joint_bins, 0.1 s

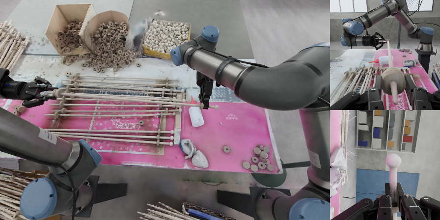R joints -55 -141 -63 -156 125 82, 376 -128 169, -100 1 0, 0 -12 99, 10. L joints -31 -107 -103 -142 58 175, 366 490 239, 2 -99 -11, -100 -2 0, 34. Camera 71 4 748, 43 6 -90, 7 -100 -4

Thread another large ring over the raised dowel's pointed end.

128 128 128 128 128 128 0 130 125 132 126 130 128 141
